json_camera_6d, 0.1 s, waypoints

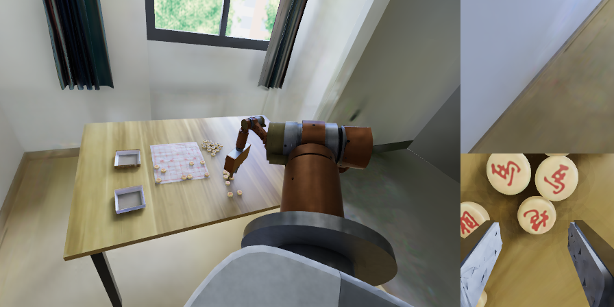R 16 97 1085, -18 77 61, 51 -46 73, 33. L -797 712 266, -70 33 63, 45 -48 75, 84. Base. Head -62 45. Camera 778, 17 -77 -61
{"right": {"position": [0.016, 0.097, 1.085], "rotation": [-0.840, -0.440, 0.316, 0.513, -0.458, 0.726], "gripper": 0.033}, "left": {"position": [-0.797, 0.712, 0.266], "rotation": [-0.553, -0.811, -0.191, 0.450, -0.484, 0.751], "gripper": 0.084}, "base": [0.000, 0.000, 0.000], "head": [-1.076, 0.785]}

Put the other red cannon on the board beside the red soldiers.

{"right": {"position": [0.016, 0.101, 1.090], "rotation": [-0.840, -0.440, 0.316, 0.513, -0.458, 0.726], "gripper": 0.032}, "left": {"position": [-0.797, 0.712, 0.265], "rotation": [-0.554, -0.810, -0.192, 0.449, -0.485, 0.750], "gripper": 0.084}, "base": [0.000, 0.000, 0.000], "head": [-1.074, 0.785]}
